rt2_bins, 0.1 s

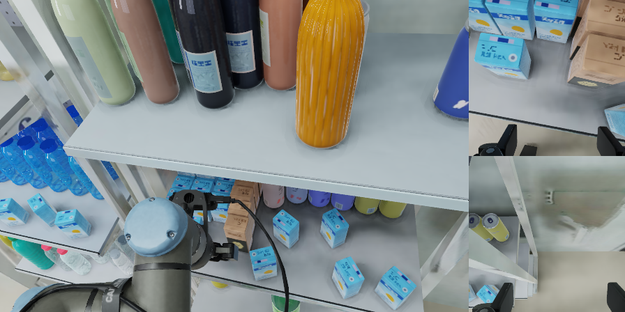R 377 -347 418, 48 -2 -88, -1 -100 2, 88. L 327 218 105, 31 3 -95, 16 -99 2, 76. Camera 72 10 757, 61 26 -75, 25 -96 -12

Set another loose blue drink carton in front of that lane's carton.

0 128 128 128 128 128 128 0 126 116 128 130 128 134 34
